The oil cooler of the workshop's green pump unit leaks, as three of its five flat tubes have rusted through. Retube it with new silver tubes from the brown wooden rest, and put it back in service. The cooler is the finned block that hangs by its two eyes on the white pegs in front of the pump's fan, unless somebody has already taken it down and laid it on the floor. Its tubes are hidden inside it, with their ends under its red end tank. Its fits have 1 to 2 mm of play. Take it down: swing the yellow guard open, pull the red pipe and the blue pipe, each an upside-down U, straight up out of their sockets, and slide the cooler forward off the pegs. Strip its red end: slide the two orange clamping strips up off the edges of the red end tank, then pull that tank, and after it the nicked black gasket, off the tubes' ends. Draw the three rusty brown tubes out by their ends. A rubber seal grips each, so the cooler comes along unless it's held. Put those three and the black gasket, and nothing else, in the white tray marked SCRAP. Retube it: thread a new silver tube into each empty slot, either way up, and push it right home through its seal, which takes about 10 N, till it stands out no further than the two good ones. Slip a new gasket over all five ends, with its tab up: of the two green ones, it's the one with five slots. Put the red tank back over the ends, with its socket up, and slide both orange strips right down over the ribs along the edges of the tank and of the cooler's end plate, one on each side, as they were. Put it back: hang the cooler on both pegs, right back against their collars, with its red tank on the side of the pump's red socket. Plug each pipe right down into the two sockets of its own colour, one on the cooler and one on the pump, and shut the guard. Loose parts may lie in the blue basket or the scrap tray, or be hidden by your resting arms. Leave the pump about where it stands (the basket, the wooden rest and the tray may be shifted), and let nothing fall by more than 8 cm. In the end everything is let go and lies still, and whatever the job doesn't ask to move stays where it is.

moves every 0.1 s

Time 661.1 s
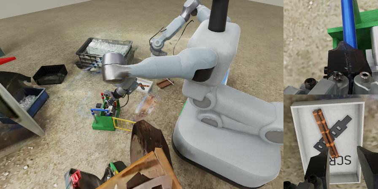C545 R522721534485599507462501407028e597588557 L431717422434574486512528595000e474593370

L514496494501502495500
L510497497501502496500
L509498496501501496500
L511499494501502496500
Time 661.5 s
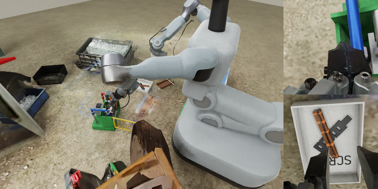C545 R522721534485599507462501407028e597588557 L436716419439579489516526595000e474590364

L513499493501502495500
L514499493501502495500
L513499494501502495500
L513499493501502494500
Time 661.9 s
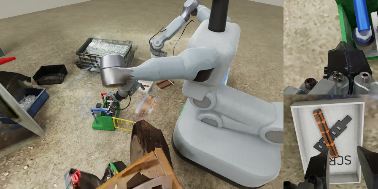C545 R522721534485599507462501407028e597588557 L441716416445583492521523595000e476588358

L508499496501501496500
L508499496501501497500
L512500495501502496500
L513499493501502495500
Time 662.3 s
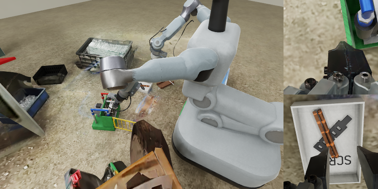C545 R522721534485599507462501407028e597588557 L445716414450586494524520595000e477587353

L513499494501503495500
L513499493501502495500
L513499493501502495500
L508499496501501496500
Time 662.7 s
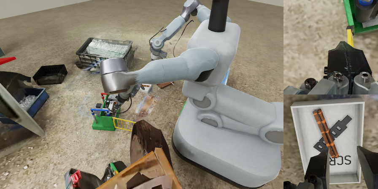C545 R522721534485599507462501407028e597588557 L450716411456590497528517595000e479585347

L508499496501501496500
L511499494501502496500
L513500492501502495500
L514500493501502495500
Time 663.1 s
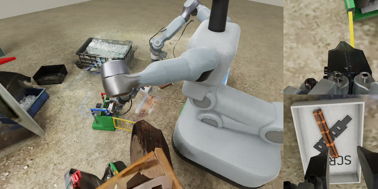C545 R522721534485599507462501407028e597588557 L455716409461592499531514594000e481584342

L512499494501502495500
L513499494501503495500
L507499496501501497500
L509499495501501497500
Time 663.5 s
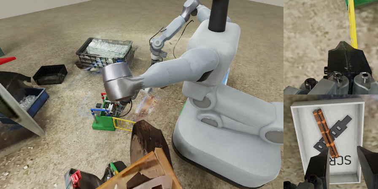C545 R522721534485599507462501407028e597588557 L459716407467594501534511593000e484583338

L512499494501502495500
L513499493501502495500
L510499495501502496500
L510500495501502496500
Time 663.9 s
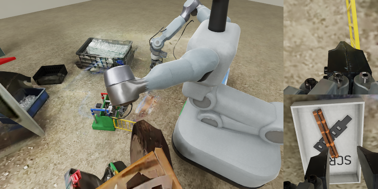C545 R522721534485599507462501407028e597588557 L464716404473596503537507592000e487582333

L509499495501501496500
L508499496500501497500
L506499497500501497500
L505502498e504504493
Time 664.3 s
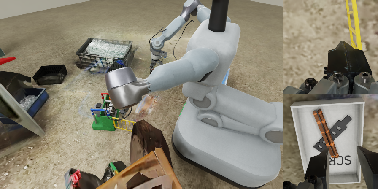C545 R522721534485599507462501407028e597588557 L468716403478597504539505592000e488582330

L503504498501501499500e503505495
L503505498
L503505497500500499500
L502505498
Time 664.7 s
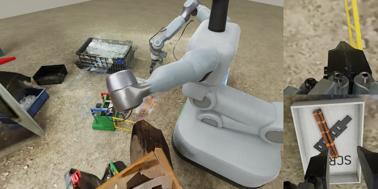C545 R522721534485599507462501407028e597588557 L469718402479598505540504592000e489583329

L501505498500500499500
L501504498
L501504498500501499500
L502504498
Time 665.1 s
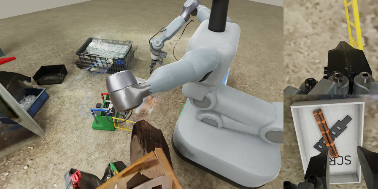C545 R522721534485599507462501407028e597588557 L470720402480598506541503591000e489584329

L501504497500500499500
L501505497
L501505497499500499500
L501504497
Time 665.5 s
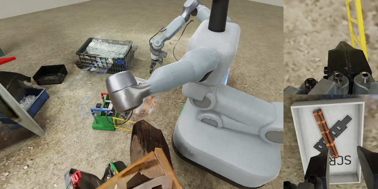C545 R522721534485599507462501407028e597588557 L471721401481598506541502591000e489584329

L501504498500500499500
L501504498
L500503498
hold
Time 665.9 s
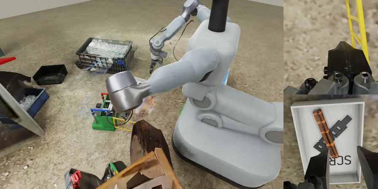C545 R522721534485599507462501407028e597588557 L472722401482598506541502591000e489585329

hold
hold
hold
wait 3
L500506501
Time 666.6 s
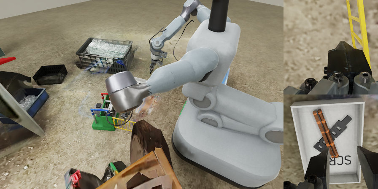C545 R522721534485599507462501407028e597588557 L471723401482598506541502591000e488585330

L500512501500501499500
L500514501
L499514501
L500514502
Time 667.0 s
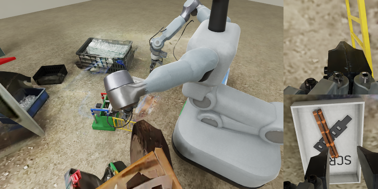C545 R522721534485599507462501407028e597588557 L472728401483598506542502591000e486587333

L500515501
L499511501
L500509504
L501508510
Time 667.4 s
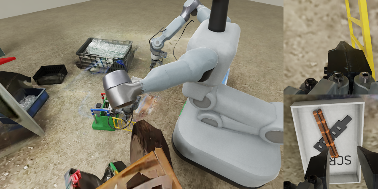C545 R522721534485599507462501407028e597588557 L472733402483598506542502591000e484589337

L503509511
L503505512
L503502513
L502500515
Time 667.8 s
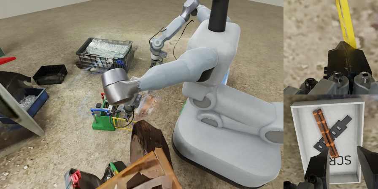C545 R522721534485599507462501407028e597588557 L473735406483598506542502591000e481591342

L502499516
L501499510
L500499511
L500499513
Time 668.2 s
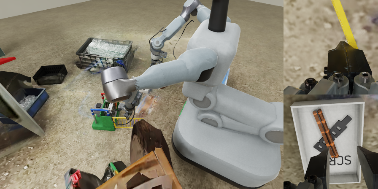C545 R522721534485599507462501407028e597588557 L474735411483598505542502591000e480592345

L500499517
L499499516
L499499516
L499499512
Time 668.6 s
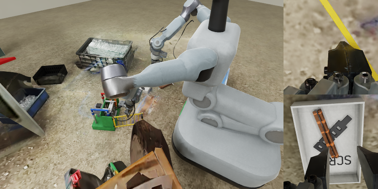C545 R522721534485599507462501407028e597588557 L474735417483598506542502591000e478593351

L498500512
L496500513
L495499515
L494499515
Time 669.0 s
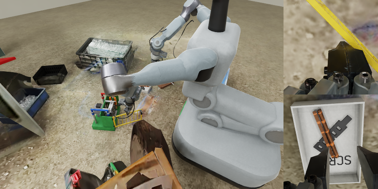C545 R522721534485599507462501407028e597588557 L473735422483598506542502591000e477594354

L494499515
L496499511
L495499511
L493499512
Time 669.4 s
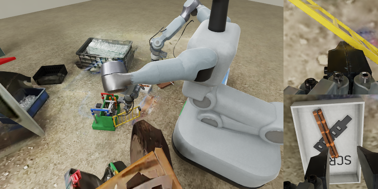C545 R522721534485599507462501407028e597588557 L472735426483598506542502591000e476595358

L490499514
L490499514
L490499514
L493499510e500506502
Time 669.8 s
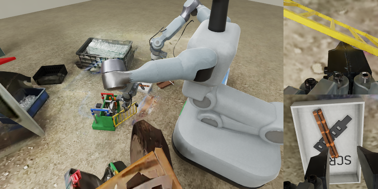C545 R522721534485599507462501407028e597588557 L468735432483598506542502591000e475595363

L492499509e500506500
L490499509
L487499511
L486499511
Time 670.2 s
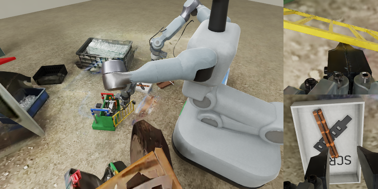C545 R522721534485599507462501407028e597588557 L465735436483598506542502591000e475597364

L487499511
L490499508
L490499507e500506500
L488499508e501507500
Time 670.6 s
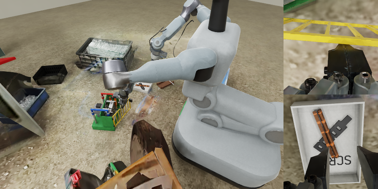C545 R522721534485599507462501407028e597588557 L462735438484598506542502591000e474598366

L485499508
L483498507
L486499506
L487499506
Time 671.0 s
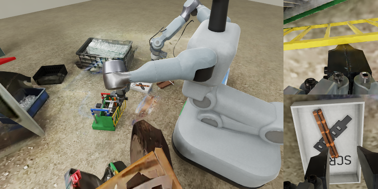C545 R522721534485599507462501407028e597588557 L456735441483598506542502591000e474600368

L487499505
L486499505e501506499
L485498504e501507498
L485499503
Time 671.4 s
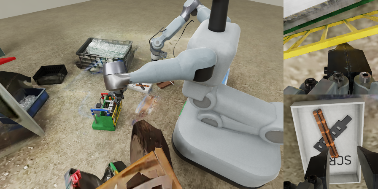C545 R522721534485599507462501407028e597588557 L452735443484598506542501591000e474601369

L485499502
L494494501
L501489500
L505486500501500502500
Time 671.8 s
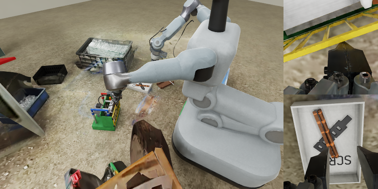C545 R522721534485599507462501407028e597588557 L450733443483598506542502591000e474600368

L509487500
L510490499
L506488499502500504540e502500485
L504486499504500508540e503500481
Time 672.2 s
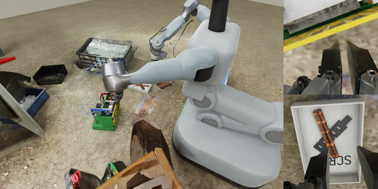C545 R522721534485599507462501407028e597588557 L451729443479597507542502591008e475599364

L510486499505500508540
L510489499503501506533
L507488498503501507521
L504486498505500510511
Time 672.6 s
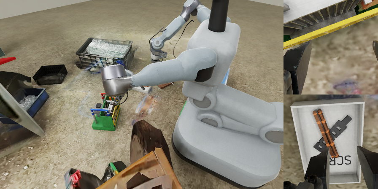C545 R522721534485599507462501407028e597588557 L453723442465593514541502591059e476598358

L506487497505500509500
L508488497504501509500
L506486498505501510500
L508488497504501509500
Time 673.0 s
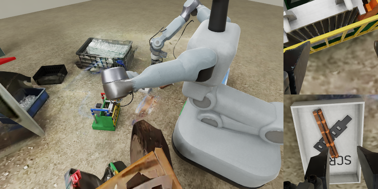C545 R522721534485599507462501407028e597588557 L453717442452585521541501591060e477598354

L507488496504500509500
L507488497505500510500
L507489496504500509500
L508496496502500503500
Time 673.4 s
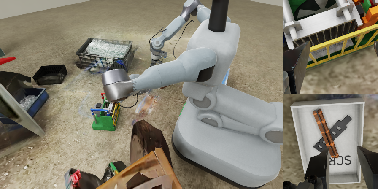C545 R522721534485599507462501407028e597588557 L455712441441576526541501591060e478599352

L505500498
hold
hold
hold
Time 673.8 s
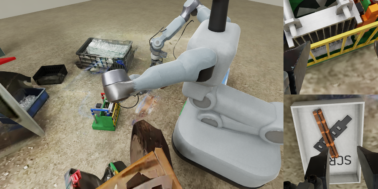C545 R522721534485599507462501407028e597588557 L455712441441576526541501591060e478599351

hold
hold
hold
hold
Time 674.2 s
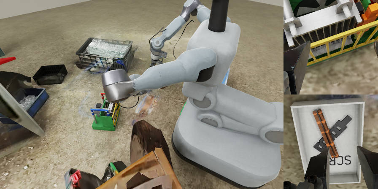C545 R522721534485599507462501407028e597588557 L455712441441577526541501591060e478599351

hold
hold
hold
hold
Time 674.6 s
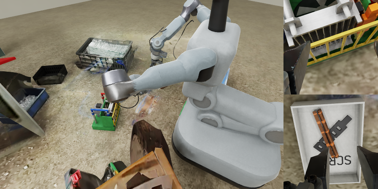C545 R522721534485599507462501407028e597588557 L455712441441577526541501591060e478599351

done
